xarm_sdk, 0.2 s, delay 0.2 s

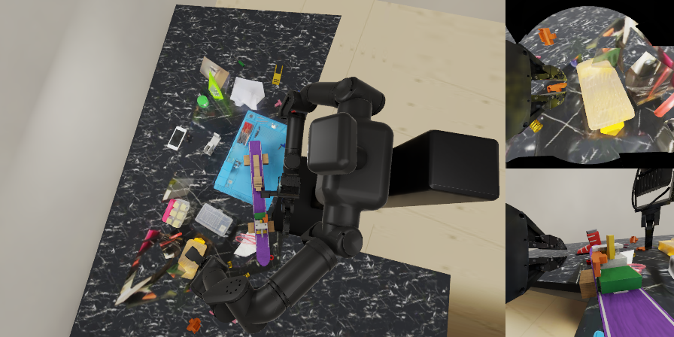R 83 257 87, -14 94 -30, -5 -31 -95, 17. L 398 511 33, 19 31 -93, -40 -84 -37, 30. Camera 245 211 1259, 4 -19 -98, -98 -21 0
right.set_servo_cartesian([82.8, 256.7, 86.6, -107.5, 5.0, 7.0])
right.set_gripper_position(131)
left.set_servo_cartesian([397.8, 511.0, 33.4, -158.4, -2.2, -26.1])
left.set_gripper_position(240)

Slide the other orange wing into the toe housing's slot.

right.set_servo_cartesian([82.8, 256.7, 86.6, -107.5, 4.9, 7.0])
right.set_gripper_position(135)
left.set_servo_cartesian([399.7, 513.9, 24.4, -158.3, -2.2, -26.2])
left.set_gripper_position(246)
